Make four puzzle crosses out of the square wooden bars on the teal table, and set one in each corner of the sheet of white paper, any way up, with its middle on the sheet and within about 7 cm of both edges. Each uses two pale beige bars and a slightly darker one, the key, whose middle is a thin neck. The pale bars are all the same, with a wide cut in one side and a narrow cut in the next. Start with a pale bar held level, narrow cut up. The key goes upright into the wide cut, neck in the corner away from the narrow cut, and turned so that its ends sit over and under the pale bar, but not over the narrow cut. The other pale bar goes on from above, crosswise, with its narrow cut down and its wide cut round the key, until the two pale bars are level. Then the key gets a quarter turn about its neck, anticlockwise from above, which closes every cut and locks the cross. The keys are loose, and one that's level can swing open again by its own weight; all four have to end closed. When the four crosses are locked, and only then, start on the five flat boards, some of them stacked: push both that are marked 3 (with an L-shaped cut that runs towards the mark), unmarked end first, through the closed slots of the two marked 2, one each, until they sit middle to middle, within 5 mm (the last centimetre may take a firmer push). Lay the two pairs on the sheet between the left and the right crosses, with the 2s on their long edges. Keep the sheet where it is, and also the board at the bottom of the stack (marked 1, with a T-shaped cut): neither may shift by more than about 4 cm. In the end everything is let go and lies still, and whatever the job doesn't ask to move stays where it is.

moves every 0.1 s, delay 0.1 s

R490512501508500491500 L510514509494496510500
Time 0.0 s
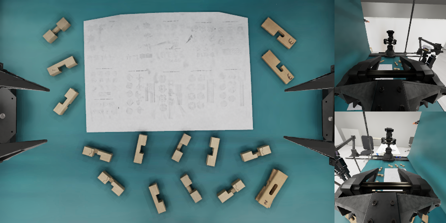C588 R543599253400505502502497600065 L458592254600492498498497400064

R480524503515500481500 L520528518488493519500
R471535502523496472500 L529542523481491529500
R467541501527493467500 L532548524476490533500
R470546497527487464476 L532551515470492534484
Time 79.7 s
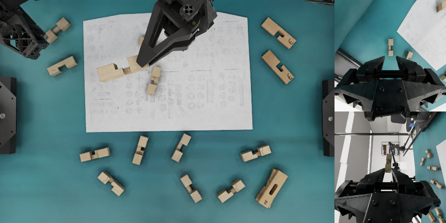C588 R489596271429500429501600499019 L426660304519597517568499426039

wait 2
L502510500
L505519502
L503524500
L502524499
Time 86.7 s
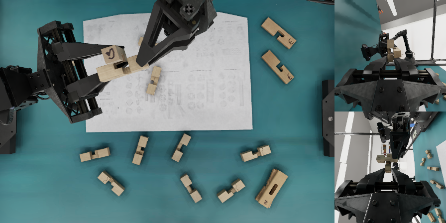C588 R489595271429500429501600500019 L483601275592469523528515405019

L499505499
L499504497497501499490
L500503497495501499490
L500503495494501499490
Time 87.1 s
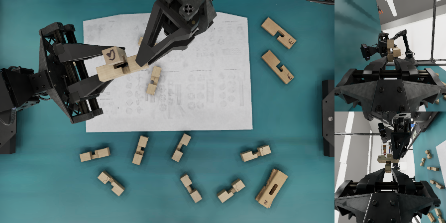C588 R489595271429500430501600500019 L484601275592469523528513405019

L500502495494501499490
L500502496496501500490
L500502497
L500502499
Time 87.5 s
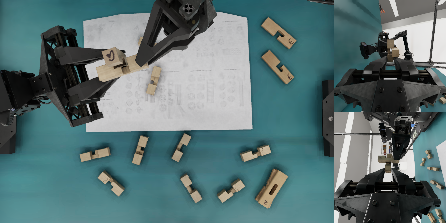C588 R489595271429500430501600500019 L484602274592469524528508404019

L500502498
L500502498
L500502499
hold
hold
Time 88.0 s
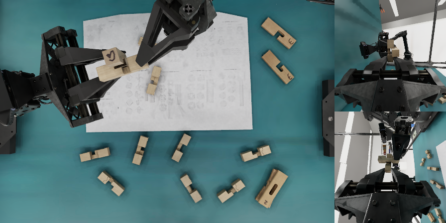C588 R489595271429500430501600500019 L484602274592469524528507404019

hold
L500501499498500499490
L501501498496499498490
L502501496495499498490
L503500495495500498490
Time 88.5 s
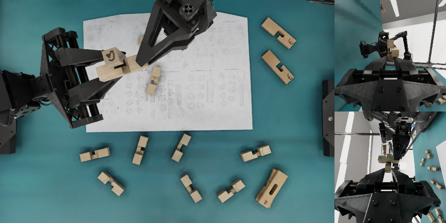C588 R489595271429500430501600500019 L484602274592469525528504404019

L504499494
L504499493
L504499493
L504499492
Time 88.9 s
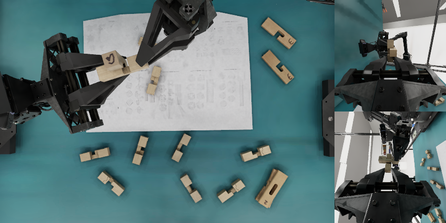C588 R489595271429500430501600500019 L484602271591469527528500404019

L502499493
L500499493
L500499493
L499500494
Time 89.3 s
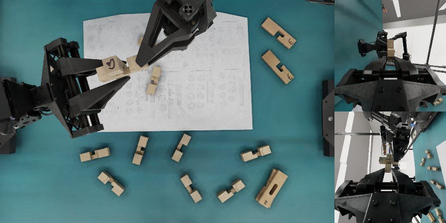C588 R489595271429500429501600500019 L484602270591469527528500404019

L499500495
L500499495
L500499496
L500499496
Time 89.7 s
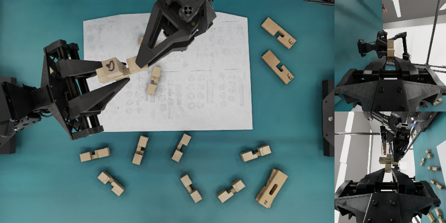C588 R489595271429500429501600500019 L484602270591469527529500404019

L500499496
L500499497
L500499498
hold
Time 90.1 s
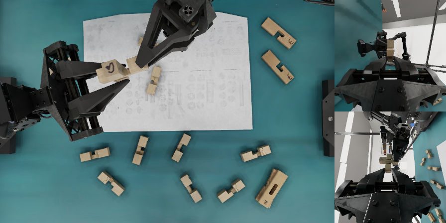C588 R489595271429500429501600500019 L484602269591469527528500404019

hold
L500499499501500500528
L500499499501500500528
L500500499500500500523
R501501497 L500499504500499500505
R500502496 L500499505
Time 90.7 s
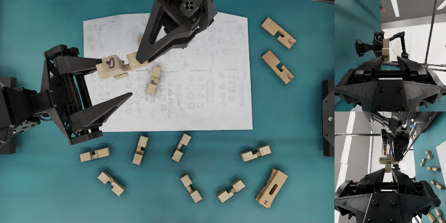C588 R489595272429500430501600499019 L484602267592469525527501404045

R500501496 L500499505
R500501496 L500498504
R500501497 L496500502
R500501497 L493501501
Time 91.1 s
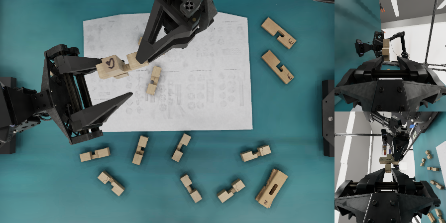C588 R489595272429500430501600499019 L484602268592469525527501404045

R500501497 L488503499
R500500497 L486504497
R500500498 L488513489505500506500
R500500498 L491522482510500513500
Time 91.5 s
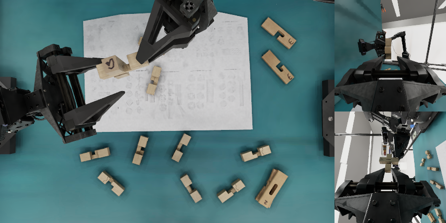C588 R489595272429500430501600499019 L480604268592470526528503404045

R500500498 L510532475519503524500
R500500498 L528538471526506532500
L536537470531509535495
L537535467532513534495
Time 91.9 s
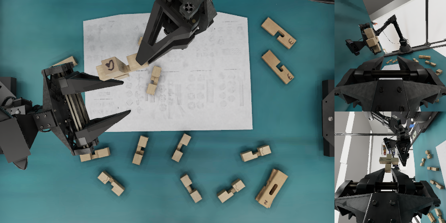C588 R489595272429500430501600500019 L485616258599497515515542411044

L531536466532517533500
L526535467533519531500
L519535468532522530500
L514535469531524529500
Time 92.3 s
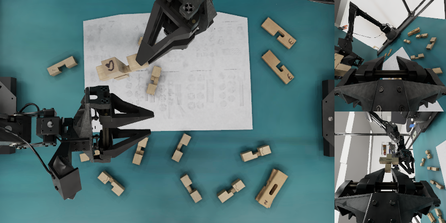C588 R489595272429500430501600500019 L493627248596527501480573434041

L506536471530526528500
L501535473529528527500
L494534476527530527500
L490533477527532526500
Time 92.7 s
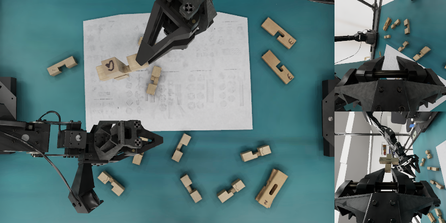C588 R489595272429500430501600499019 L493642238576564488435575487041

L484532480524534526500
L479531482521535526500
L474527485518536526500
L471524487516537527500
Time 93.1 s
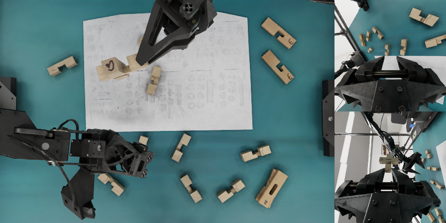C588 R489595272429500430501600499019 L484654232546587484423548541041

L467521490514538527500
L465517493512538528500
L462512496509539528500
L461507498506540529500
